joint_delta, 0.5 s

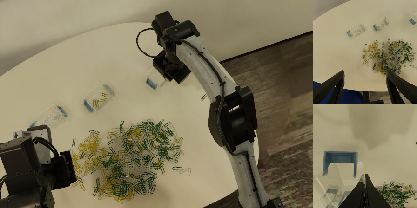R joints 7 137 127 -78 -5 69, 471 -158 73, 4 10 -99, -88 -46 -8, 2. L joints -3 69 84 -73 3 4, 276 207 275, 52 -9 -85, -13 -99 2, 74. Camera 16 50 1100, 35 -13 -93, -35 -94 0

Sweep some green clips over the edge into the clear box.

R426446446499489282498 L361468400623457413484
